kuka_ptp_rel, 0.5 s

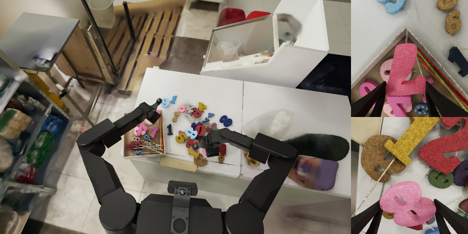R joints -74 38 97 -97 -62 40 69, 379 -152 57, -1 1 -100, 97 23 -1, 73. L joints 69 -38 -82 80 71 9 -68, 548 195 83, 25 -9 -96, -56 -83 -7, 57. Camera 6 22 1140, 46 3 -89, 8 -100 1

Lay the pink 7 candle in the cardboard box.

R: PTP_REL {A1 -0.16, A2 0.29, A3 0.52, A4 -0.23, A5 0.13, A6 -0.34, A7 -0.25}
R: GRIP(66.3)
L: PTP_REL {A1 0.36, A2 -8.50, A3 -0.38, A4 -12.16, A5 -1.17, A6 -36.22, A7 4.19}
L: GRIP(50.5)
